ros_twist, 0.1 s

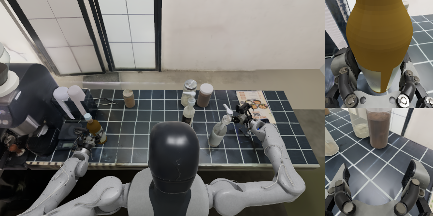R 524 -419 135, 74 63 -24, 64 -77 0, 104. L 383 420 136, 97 -18 -14, -18 -98 0, 78. Camera -135 33 1117, 57 -1 -82, 0 -100 1

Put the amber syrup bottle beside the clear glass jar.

right_twist: {linear: {x: 0.000, y: 0.000, z: 0.000}, angular: {x: 0.00, y: 0.00, z: 0.00}}
right_gripper: {position: 0.105}
left_twist: {linear: {x: 0.004, y: 0.003, z: 0.000}, angular: {x: 0.06, y: -0.02, z: 0.07}}
left_gripper: {position: 0.063}
